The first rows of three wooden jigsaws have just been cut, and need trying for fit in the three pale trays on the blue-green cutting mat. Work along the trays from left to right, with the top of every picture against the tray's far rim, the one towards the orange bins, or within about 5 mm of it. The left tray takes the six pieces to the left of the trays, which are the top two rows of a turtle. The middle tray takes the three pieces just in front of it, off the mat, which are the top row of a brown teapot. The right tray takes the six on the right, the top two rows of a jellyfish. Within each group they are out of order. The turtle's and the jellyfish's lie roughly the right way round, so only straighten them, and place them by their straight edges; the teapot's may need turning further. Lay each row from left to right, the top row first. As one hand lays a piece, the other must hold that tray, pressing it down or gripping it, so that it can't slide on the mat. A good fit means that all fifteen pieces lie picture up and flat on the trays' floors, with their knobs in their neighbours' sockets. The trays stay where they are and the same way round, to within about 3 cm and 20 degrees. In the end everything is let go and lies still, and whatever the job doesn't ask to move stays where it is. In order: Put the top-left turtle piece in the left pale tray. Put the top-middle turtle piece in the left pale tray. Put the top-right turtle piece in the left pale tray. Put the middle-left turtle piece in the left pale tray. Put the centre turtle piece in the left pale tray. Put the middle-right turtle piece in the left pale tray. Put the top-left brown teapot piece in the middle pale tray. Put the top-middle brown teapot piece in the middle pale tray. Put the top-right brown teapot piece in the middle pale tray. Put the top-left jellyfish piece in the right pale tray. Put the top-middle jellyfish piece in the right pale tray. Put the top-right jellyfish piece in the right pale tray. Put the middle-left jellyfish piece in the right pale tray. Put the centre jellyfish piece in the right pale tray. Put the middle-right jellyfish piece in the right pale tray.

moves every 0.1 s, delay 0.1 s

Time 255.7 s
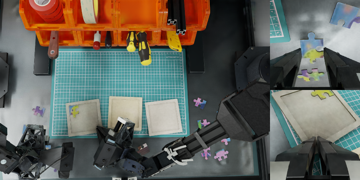C579 R475695256431553550543474587000 L437690242497600504493503400028

R503504497 L525494531501494499500
R503504497 L527495530501494499500
R503504497 L529495530501494498500
R503504497 L528496529501494499500
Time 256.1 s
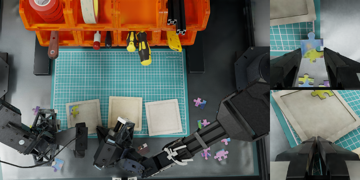C579 R475695256431553550543474587000 L446689253497600505501505400028

R503504497 L527499529501494499500
R503504497 L526500528501495499500
R503504497 L523500525501495499500
R503504497 L520500520501496499500
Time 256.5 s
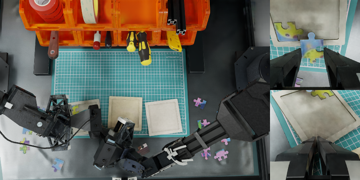C579 R475695256431553550543474587000 L453690263496600506508507401028

R503504497 L513499512
R503504497 L511500509
R503504497 L511501509500499499500
R503504497 L512501509
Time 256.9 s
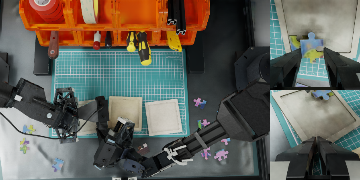C579 R475695256431553550543474587000 L457691267496600507511507401028

R503504497 L511501509501498499500
R503504497 L510500507
R503504497 L510500507
R503504497 L509500506
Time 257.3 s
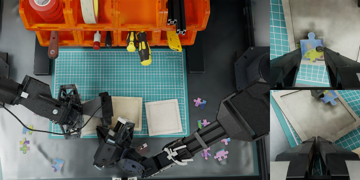C579 R475695256431553550543474587000 L459692269496600508513508401028

R503504497 L508499505
R503504497 L506500504
R503504497 L506500502
R503504497 L505499502
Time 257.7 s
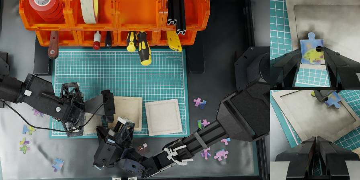C579 R475695256431553550543474587000 L460693270496600508513508401028

R503504497 L505498501
R503504497 L505497501
R503504497 L505497501
R503504497 L504498501
R503504497 L503498501
